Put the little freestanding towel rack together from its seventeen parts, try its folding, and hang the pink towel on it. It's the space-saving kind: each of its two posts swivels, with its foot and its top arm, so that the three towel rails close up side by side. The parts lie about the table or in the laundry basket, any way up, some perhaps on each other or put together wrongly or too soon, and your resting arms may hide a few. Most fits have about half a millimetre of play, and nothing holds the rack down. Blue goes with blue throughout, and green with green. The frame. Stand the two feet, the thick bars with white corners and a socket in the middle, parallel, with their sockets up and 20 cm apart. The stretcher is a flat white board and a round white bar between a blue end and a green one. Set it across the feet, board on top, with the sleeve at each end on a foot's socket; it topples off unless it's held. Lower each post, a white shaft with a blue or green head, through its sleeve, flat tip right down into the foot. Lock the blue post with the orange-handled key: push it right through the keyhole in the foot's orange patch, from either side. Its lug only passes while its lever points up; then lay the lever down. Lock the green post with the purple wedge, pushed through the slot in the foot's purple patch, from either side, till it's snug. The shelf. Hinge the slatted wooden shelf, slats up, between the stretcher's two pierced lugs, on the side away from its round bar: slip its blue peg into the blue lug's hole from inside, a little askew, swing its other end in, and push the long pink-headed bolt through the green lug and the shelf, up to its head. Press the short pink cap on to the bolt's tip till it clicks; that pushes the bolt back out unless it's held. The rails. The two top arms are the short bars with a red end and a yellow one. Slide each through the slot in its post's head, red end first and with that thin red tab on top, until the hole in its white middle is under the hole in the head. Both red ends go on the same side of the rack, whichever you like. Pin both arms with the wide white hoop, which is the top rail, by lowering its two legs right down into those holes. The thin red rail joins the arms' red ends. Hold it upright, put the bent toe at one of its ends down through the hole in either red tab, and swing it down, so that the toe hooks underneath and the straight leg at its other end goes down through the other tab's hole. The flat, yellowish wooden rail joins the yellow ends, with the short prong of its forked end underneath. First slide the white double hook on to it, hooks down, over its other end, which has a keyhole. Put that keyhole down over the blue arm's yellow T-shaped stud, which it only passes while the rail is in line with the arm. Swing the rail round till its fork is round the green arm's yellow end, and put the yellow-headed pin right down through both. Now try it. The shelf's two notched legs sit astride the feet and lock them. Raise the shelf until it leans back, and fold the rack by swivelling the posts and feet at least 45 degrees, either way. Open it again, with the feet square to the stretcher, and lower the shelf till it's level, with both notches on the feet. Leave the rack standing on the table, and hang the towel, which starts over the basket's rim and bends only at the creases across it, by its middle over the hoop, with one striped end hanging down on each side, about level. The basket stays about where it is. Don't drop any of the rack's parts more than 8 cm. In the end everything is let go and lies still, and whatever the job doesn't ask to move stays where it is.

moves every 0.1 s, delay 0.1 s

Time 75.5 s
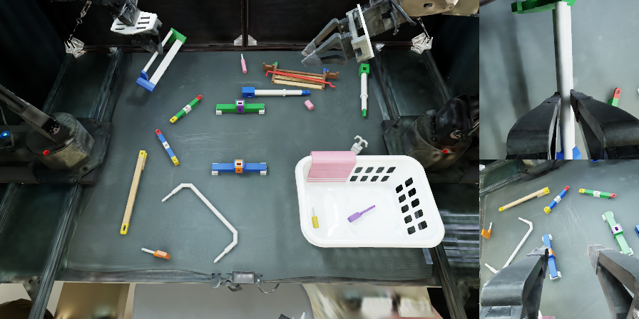C560 R528597360413549503520529593035 L441642421540589522587470462006

R495499503491504496500 L534494503508495491495
R494499504489505495500 L541494501509495490495
R495497504493504497500 L531496499506498493495
R495497504493504497500 L530495497506499492495
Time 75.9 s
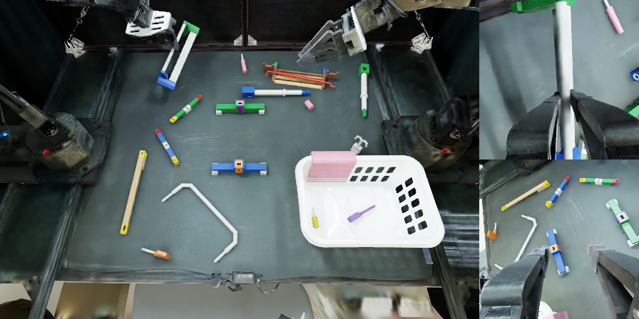C560 R526599360416555501527538588035 L453640421548582532586465463006

R495497504492505496500 L532493496506497490495
R495498505490506495500 L540492493507497488495
R496498504493504497500 L531494493505499491495
R496498505493504497500 L529493492505499490495
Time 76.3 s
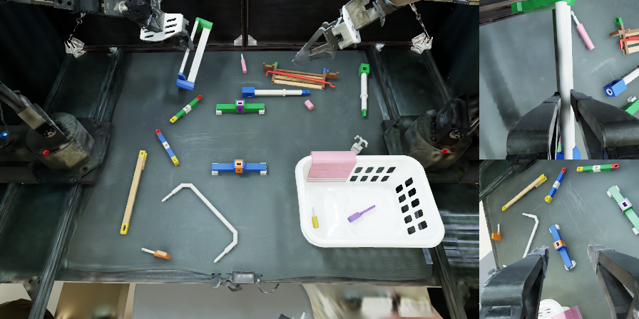C560 R525600361420560500534546582035 L464638419556574539582457463006

R495498505491506496500 L530490492505497488495
R495498506490507495500 L536490487505498486495
R495499506490507495500 L538488483506500485495
R495499507489507494500 L537486482506500484495
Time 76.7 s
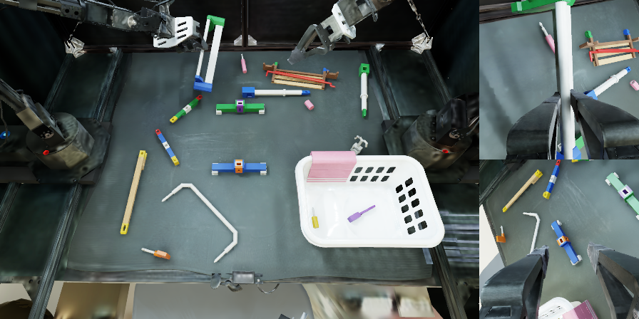C560 R523601362424565498543553573035 L475635415564563544576447463006

R496499506490507495500 L532487484505500485495
R496499507490508494500 L530487482505500485495
R496499507490509494500 L530486479505501483495
R497498507492507495500 L525488481504502486495
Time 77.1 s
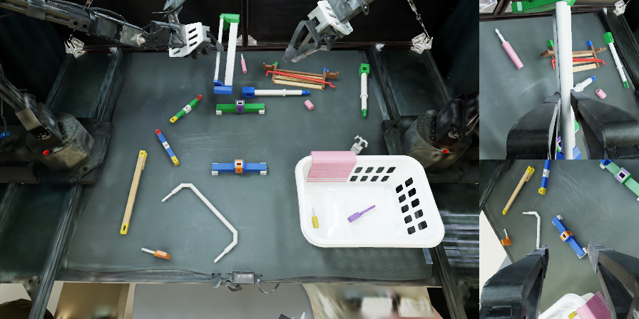C560 R522603364430571496555558560035 L487630408575547547565436460006

R497499508492508494500 L524486478504504485495
R496500509490510493500 L524486476504504483495
R497499507492508495500 L519488480504504486495
R497499508492508494500 L518489475504506485495
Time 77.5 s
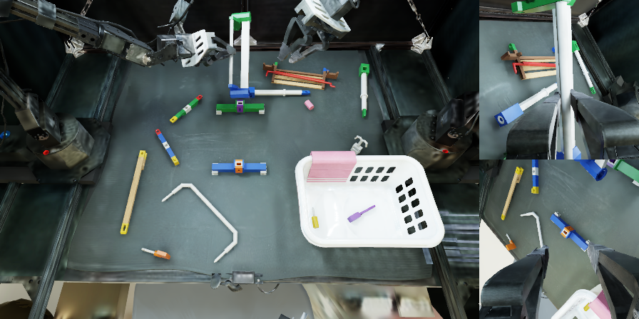C560 R521604366436577494567559546035 L495626400584531545551426456006

R497499509490510493500 L518488472504507482495
R498498508493508495500 L516487467504509480495
R499495505498504499500 L515487461504512479495
R500494502 L510489462503512481495
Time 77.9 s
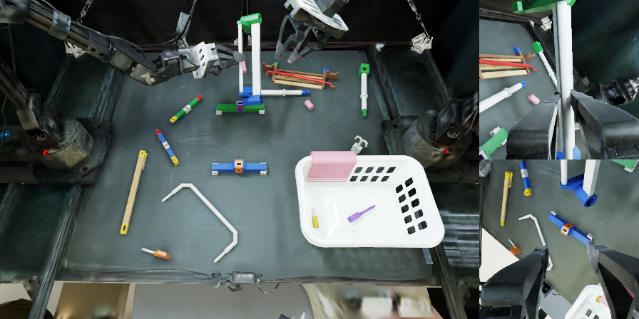C560 R520606368442581492575557533035 L501623390592511539530419450006

R500494502 L505490467501511484495
R500493501 L503491473501510488495
R500493501 L501494483501506493495
R500495501 L500496486500505494495
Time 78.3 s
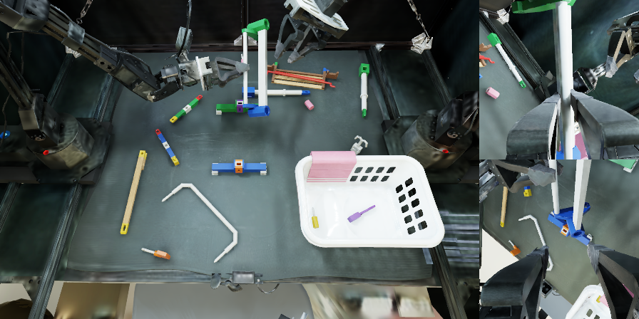C560 R520606368442581492576557532035 L503620379596494527509415447007

R500496501 L499497487500505494495
R501496500 L499496487500505494495
R500497500 L499497488500504495495
L500498488500504496495
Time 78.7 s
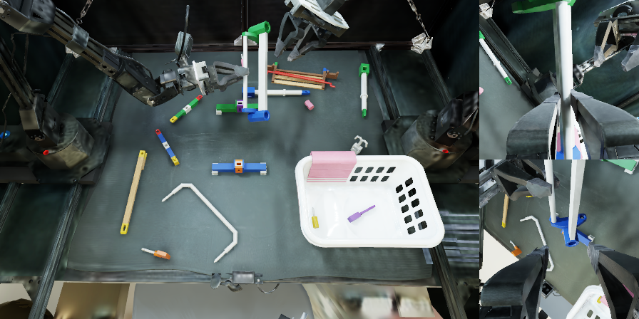C560 R520605369441581493575557533035 L503619375597488522501415448007

L499498490500504496495
L499497491500504496495
L499498491500503496495
L499499492500502497495
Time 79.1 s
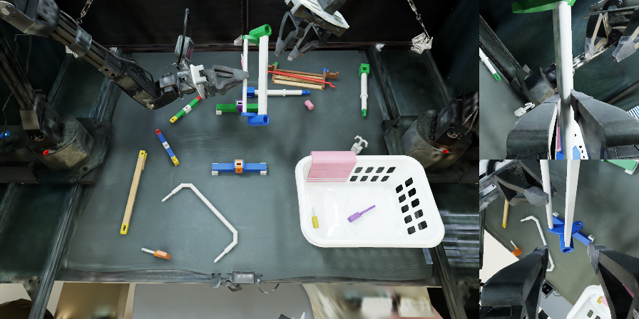C560 R520605369441581493575558533035 L503618371597484518495414449007

L499498495
L500499499
hold
hold
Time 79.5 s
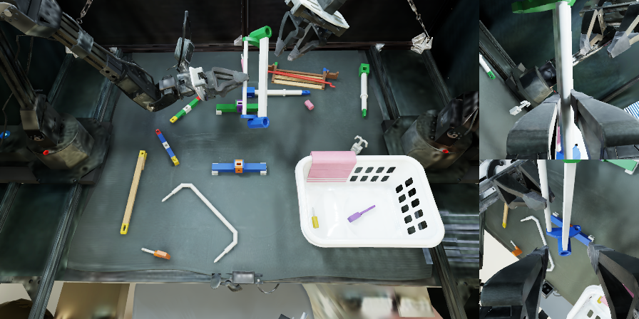C560 R520605369441581493575558533035 L503618370597483516493414449007

hold
hold
hold
hold
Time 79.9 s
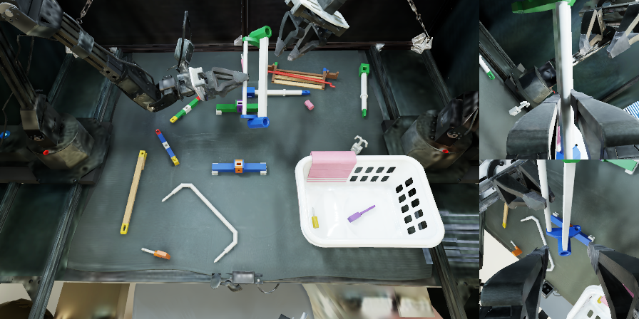C560 R520605369441581493575558533035 L503618370597482516493414449007

hold
R492512500500499500487
R485522499500499501487
R483528499499499500493
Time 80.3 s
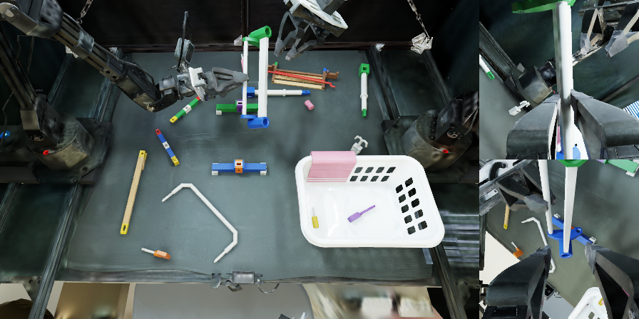C560 R518605369440580494574558532027 L503618370597482516493414449007

R486530496
R488527495
R490524495
R493522494
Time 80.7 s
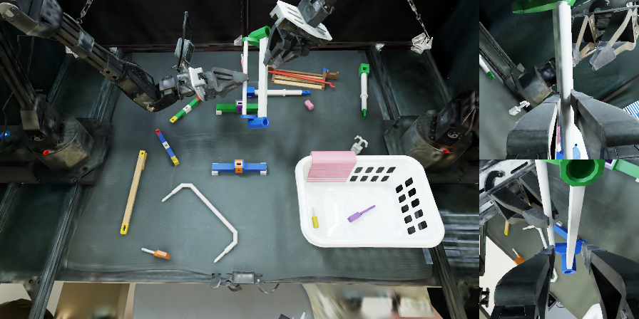C560 R513612370439579493574559532023 L503618370597482516493414449007

R495518495
R498515495
R498514496
R498515495
